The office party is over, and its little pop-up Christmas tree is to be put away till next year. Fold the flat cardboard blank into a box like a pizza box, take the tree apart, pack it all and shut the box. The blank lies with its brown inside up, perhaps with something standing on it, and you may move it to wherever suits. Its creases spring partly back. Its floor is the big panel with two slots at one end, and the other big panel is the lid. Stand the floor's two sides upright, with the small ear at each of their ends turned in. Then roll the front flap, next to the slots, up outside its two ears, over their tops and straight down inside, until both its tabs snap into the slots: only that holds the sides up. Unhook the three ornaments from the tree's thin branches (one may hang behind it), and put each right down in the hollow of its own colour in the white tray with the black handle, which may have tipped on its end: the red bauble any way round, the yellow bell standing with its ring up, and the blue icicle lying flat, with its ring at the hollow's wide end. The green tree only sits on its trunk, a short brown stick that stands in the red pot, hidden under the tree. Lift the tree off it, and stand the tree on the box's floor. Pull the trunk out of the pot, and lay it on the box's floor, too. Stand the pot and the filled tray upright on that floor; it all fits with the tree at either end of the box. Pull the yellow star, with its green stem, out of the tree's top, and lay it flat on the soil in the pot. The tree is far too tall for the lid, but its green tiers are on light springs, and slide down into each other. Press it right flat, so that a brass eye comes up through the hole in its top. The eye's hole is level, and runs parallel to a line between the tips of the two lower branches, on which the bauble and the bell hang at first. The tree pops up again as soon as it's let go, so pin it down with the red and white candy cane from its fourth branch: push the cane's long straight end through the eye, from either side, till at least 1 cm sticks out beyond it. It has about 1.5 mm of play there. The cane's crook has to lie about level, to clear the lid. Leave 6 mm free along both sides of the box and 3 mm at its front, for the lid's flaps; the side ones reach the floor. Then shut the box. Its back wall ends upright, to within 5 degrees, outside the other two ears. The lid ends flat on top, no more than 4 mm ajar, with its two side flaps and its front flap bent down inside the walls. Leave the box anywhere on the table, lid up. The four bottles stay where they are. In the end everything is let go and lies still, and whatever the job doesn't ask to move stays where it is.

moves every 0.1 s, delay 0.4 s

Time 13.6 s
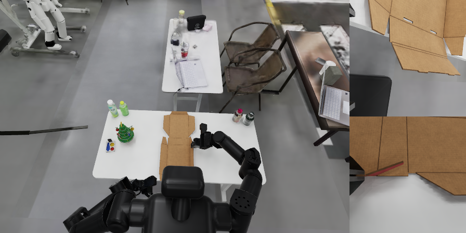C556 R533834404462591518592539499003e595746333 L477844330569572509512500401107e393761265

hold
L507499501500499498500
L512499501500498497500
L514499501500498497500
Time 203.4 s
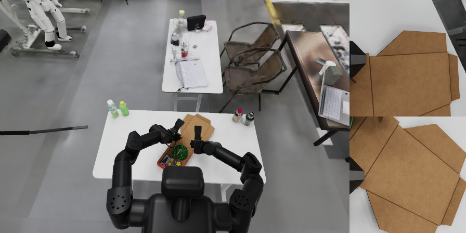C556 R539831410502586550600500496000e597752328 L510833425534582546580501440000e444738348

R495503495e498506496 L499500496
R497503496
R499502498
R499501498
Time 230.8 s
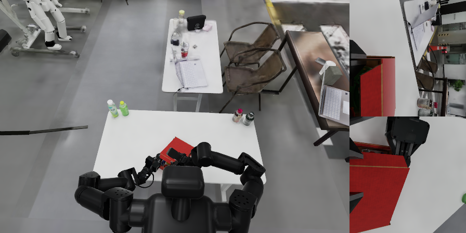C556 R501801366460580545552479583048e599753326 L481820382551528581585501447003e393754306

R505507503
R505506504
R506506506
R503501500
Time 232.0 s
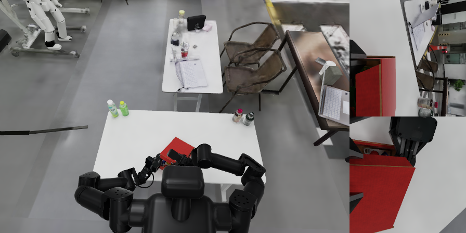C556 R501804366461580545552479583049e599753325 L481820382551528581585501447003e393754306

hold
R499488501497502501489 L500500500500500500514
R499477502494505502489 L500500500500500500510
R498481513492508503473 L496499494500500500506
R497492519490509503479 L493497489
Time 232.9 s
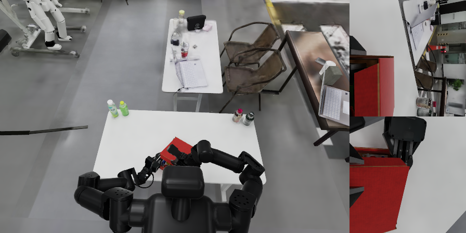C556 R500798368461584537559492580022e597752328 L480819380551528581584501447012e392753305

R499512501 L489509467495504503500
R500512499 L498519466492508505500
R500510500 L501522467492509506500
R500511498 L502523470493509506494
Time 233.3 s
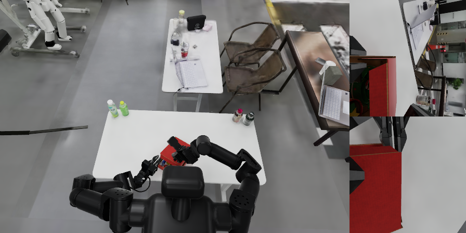C556 R499800373463586534567499575000e594752330 L474817372552528581584501446012e388749301

R499513496 L505525473492509506494
R498513495 L505524476493508505500
R498514495 L507521494495507504496
R497515495 L509521509495506504500
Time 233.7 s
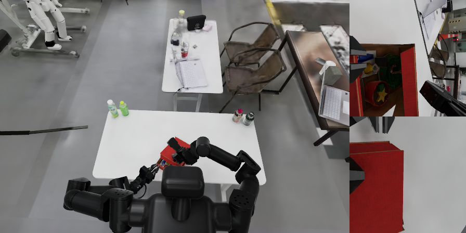C556 R499804373463586534567499575000e593754329 L474825359559540571577501436009e385746298

R497516494 L511511518498503502500
R497516494 L510502518
R498516495 L506500509
R498517495 L502500503
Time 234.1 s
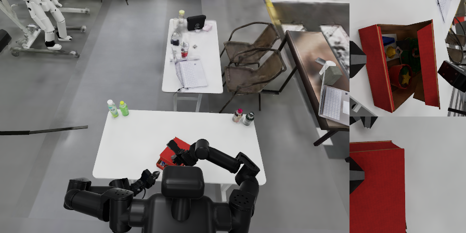C556 R498810371463586534567499575000e593756327 L477834355562550560569500428000e386746300

R499516496
R499513497
R499511498
R500507499
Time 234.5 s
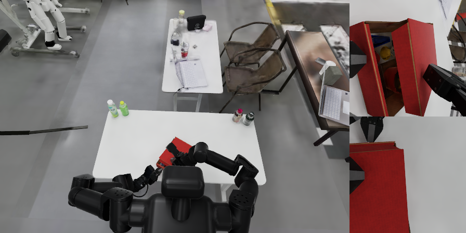C556 R497816370463586534567499575000e592758325 L480834359563550560569500428000e388748303

R500506499
R500507500
R500509499
R500509498
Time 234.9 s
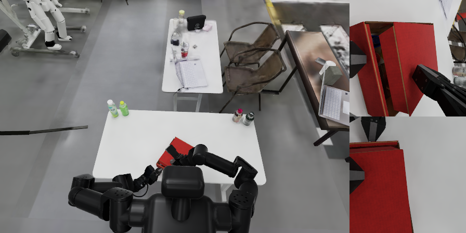C556 R497820369463586534567499575000e592760324 L480835359563550560569500428000e388748303

R500506499
R500503499
hold
hold
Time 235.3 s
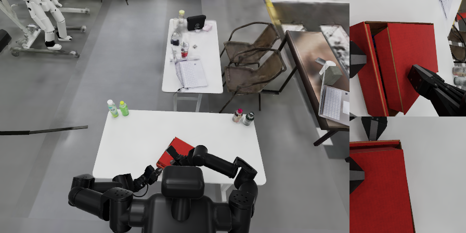C556 R497822369463586534567499575000e592760324 L480835359563550560569500427000e388748303

hold
R500503500
R500505500
R500507500
R500507500
R500506500
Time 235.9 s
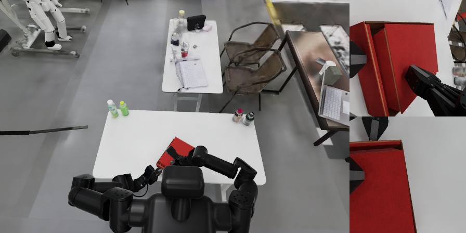C556 R497823368463586534567499575000e592761323 L480835359563550560569500427000e388748303

R500506499
R500506499
R501508499
R500500500500500500500
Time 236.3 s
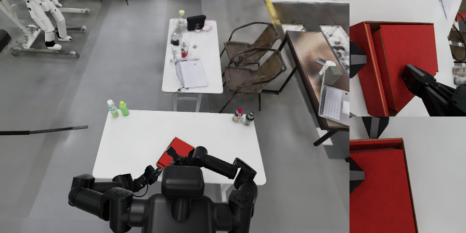C556 R497826369463586534567499575000e591761323 L480835359563550560569500427000e388748303

R500500500
hold
hold
hold
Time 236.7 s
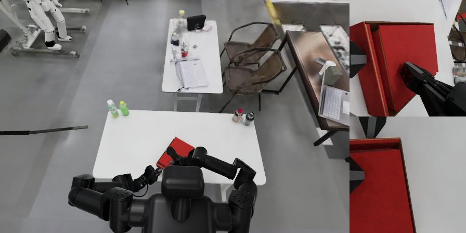C556 R496826369462586535567500574000e591761323 L480835359563550560569500427000e388748303

hold
R508488510499499501500
R514476519497497502500
R520478533498498502500
R521490536499498502500
R522498533498499501500
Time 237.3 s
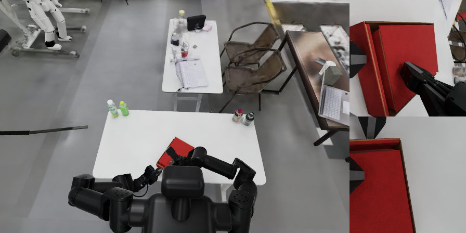C556 R496825369461586532566502575000e592760324 L480835359563550560569500427000e388748303

R521498532498499501500
R521497533498498502500
R521497532498498502500
R522498532498498501500
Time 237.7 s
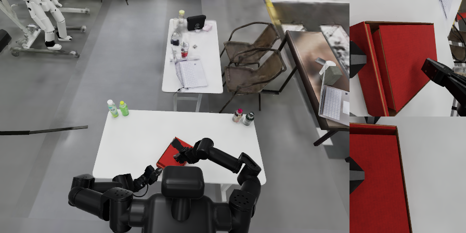C556 R504820380457586527563507578000e596753328 L480835359563550560569500427000e388748303

R521498533498498502500
R521497532499498502500
R521497532498498501500
R521498532498498501500
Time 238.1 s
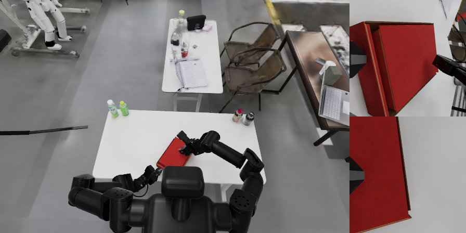C556 R512820391453586520559513580000e597747331 L480835359563550560569500427000e388748303

R519497532499498502500e490493509
R517506528498498502500
R513512524497498502500
R512513519498498501500
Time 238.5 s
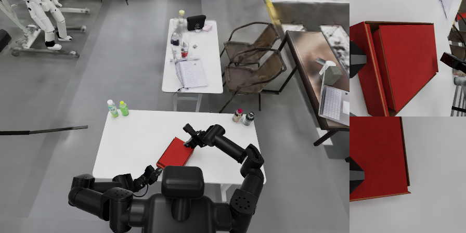C556 R521820403450585515555518581000e595742335 L480835359563550560569500427000e388748303

R507507511
R501508503500500500500
R497511499499499501500
R497513497
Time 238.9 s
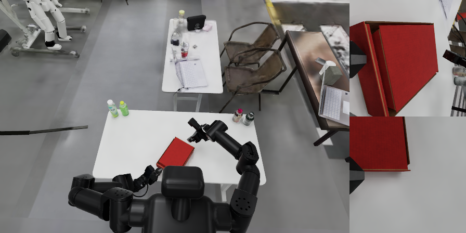C556 R527824412447584510552522582000e590741338 L480835359563550560569500427000e388748303

R498512497
R498508498
R497505496
R496503495
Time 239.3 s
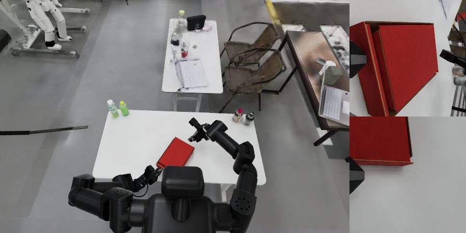C556 R528828413447584509552523582000e587742339 L480835359563550560569500427000e388748303

R495502493
R496502493
R497501496
R499500499
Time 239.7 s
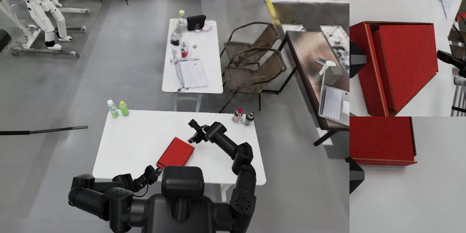C556 R527830412447584509551523583000e586744338 L480835359563550560569500427000e388748303

hold
hold
hold
R498499498
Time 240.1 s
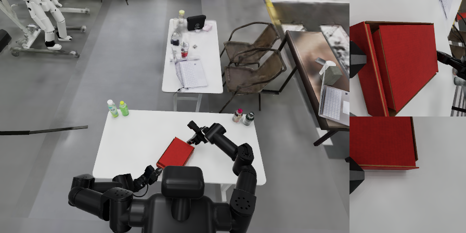C556 R526831410447584509551523583000e587744338 L480835359563550560569500427000e388748303

R496499495
R497500495
R497500494
R497500494
R496500494
R496500493
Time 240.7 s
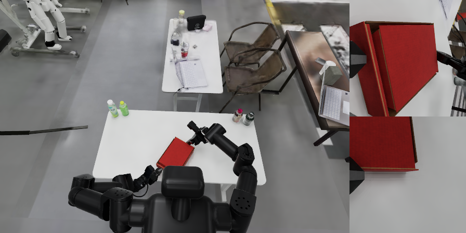C556 R525831409447584509551523583000e588745337 L480835359563550560569500427000e388748303

R495500492
R494500493
R494500494
R495500495
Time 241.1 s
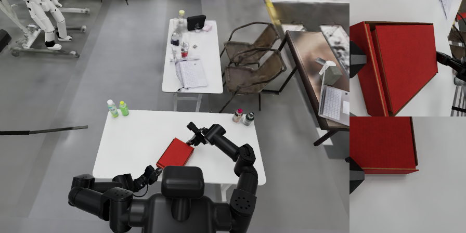C556 R524831408448585510552523582000e589745337 L480835359563550560569500427000e388748303

R495500496
R496501496
R496500496
R496500497
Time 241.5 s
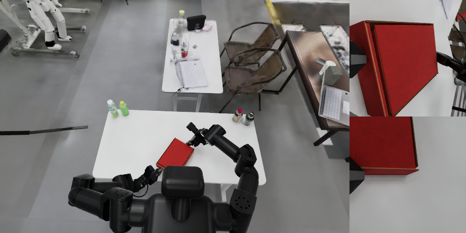C556 R524831407448585510552522582000e590745336 L480835359563551559569500427000e388748303

R497500498
R498500498
R498500499
hold
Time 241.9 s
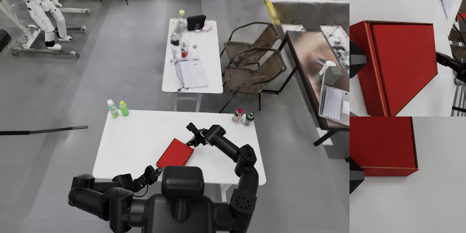C556 R524831406447584510552523582000e590745336 L480835359563551559569500427000e388748303

hold
hold
R502497505 L497500496
R505493510 L494500490
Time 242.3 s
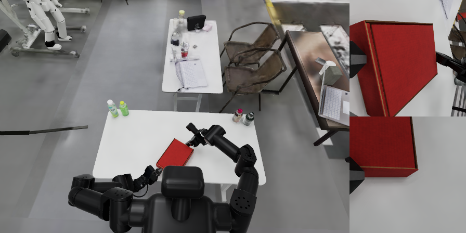C556 R523831406447584509552523582000e590745336 L480835359563551559569500427000e387748302

R506480512 L488495488500500500514
R508468513 L483493487499500500505
R516457505502500500514 L478481496499500500510
R523452497502500500512 L474472505499500501507
R534458486502501499523 L471464513500499501521
R538464478502501499516 L471461515501499501516
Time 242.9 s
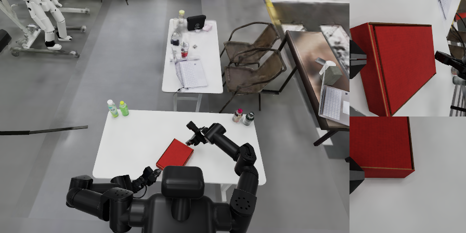C556 R524825407446584507551525582000e592742336 L476832356563549560569500427006e385744300

R543469473502501499524 L471461515501499501523
R542468473502501499517 L470461515501499500515
R527480487502501499510 L481477509501500500509
R511492501e506500493 L492493503
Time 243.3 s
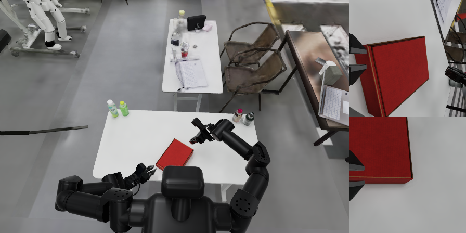C556 R534809399446584507550526583024e605735332 L466819359563551559569499427024e379733294

R503498504e499504499
R503499503
R503500503 L499501499
R504500504 L499501499
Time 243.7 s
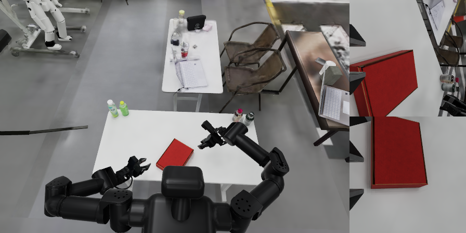C556 R544801392446584508550525583040e617731323 L459809363563550560569500427039e376725289

R503499504
R502499503
R501499502
hold
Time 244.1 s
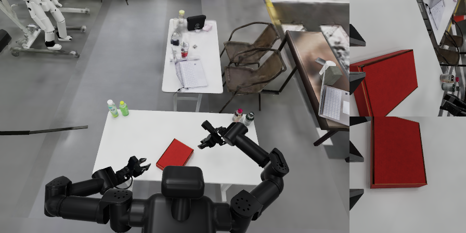C556 R544801392446584508550525583040e617732323 L459809363563550560569500427039e376724289

hold
hold
hold
hold
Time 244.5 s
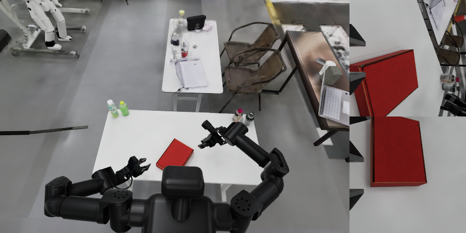C556 R544801392446584509551524583040e617732323 L459810363563550560569500427039e376724289

hold
hold
hold
hold
